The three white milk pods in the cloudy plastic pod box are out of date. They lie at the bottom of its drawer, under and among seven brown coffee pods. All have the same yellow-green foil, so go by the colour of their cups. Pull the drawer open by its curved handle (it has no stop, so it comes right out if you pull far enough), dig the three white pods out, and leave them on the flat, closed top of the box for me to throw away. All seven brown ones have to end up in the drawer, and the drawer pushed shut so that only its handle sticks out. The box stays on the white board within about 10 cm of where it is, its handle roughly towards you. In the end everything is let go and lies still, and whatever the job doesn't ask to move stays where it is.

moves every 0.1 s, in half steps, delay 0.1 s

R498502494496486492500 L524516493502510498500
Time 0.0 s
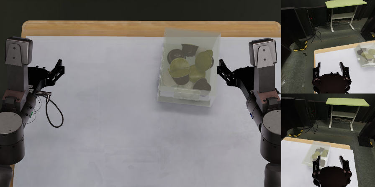C573 R554742345486559580599502516070e571734219 L441742344512559580599500485071e409729219

R495502490491474487500 L547530485506518496500
R497502486487460477500 L572556471506528496500
R495502482482450471500 L590568464506536494500
R501502482482448467500 L596576460506538494500
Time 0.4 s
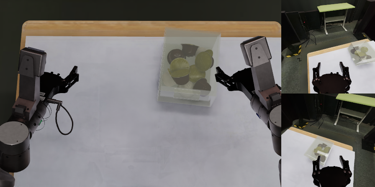C573 R551743342475567570592494538070e586728224 L452747342526553581595497470071e404726216

R503502484484448467500 L594576460506538494500
R503502484482448469500 L596576460506538494500
R503502484482448469500 L594574462508538494500
R505500488484448467500 L594570464508538494500
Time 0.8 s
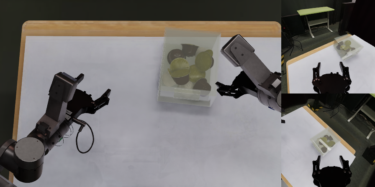C573 R549745337467581548568485571070e609711238 L472761334551546573584495445071e399723215

R505500490484448467500 L592570464508536494500
R503498492484448469500 L594568466509536491500
R504498494484448471500 L598568466507538492500
R502500494484448471500 L596570468508536494500
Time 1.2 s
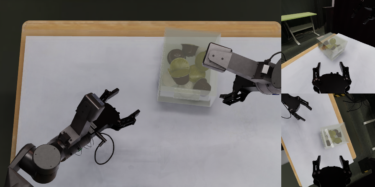C573 R549747332472593524532486594070e616694253 L492774327571537559565495424071e402726221

R498502494484448471500e483444575 L596566472509536491500
R494502494484448471500e481416581 L596566470509538491500
R500502496484448471500 L594566470510536493500
R497536488491466485500 L571550480506526496500
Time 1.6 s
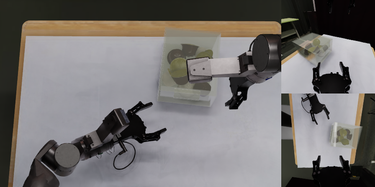C573 R548749329486599503492496600070e613683267 L511787320587529540543498410071e412731231

R493570478496484498500 L549536487504518496500
R492610468493494508500e500520494 L522516497502510498500
R494626472493498512500e498528492 L508506499
R503600480495500508500
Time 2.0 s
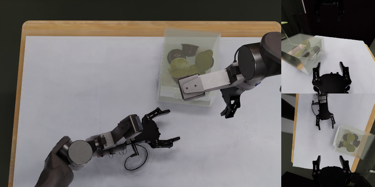C573 R546764326485599498480499598070e611680271 L520793317592526531532499405071e420733238

R499570482496500506500
R498534492
R498512494
hold
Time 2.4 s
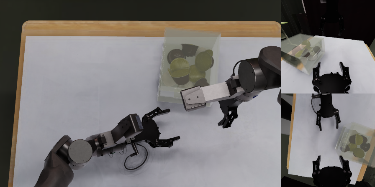C573 R546776324482598496480500598070e610684269 L520793317592526531532499405071e420733239

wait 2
L511500515
L520500531500498500500
L527500542
L527506546
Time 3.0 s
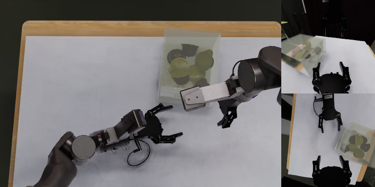C573 R546776324482598496480500598070e610684270 L522793321591526531532499405071e423733242

L519506543
L512502537
L507498524
L505494516
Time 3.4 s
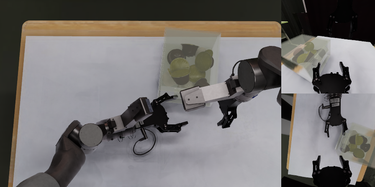C573 R546776324482598496480500598070e610684270 L526794328591526531533499405071e429732248

L502488508
L500484504
L500480502
L498480500
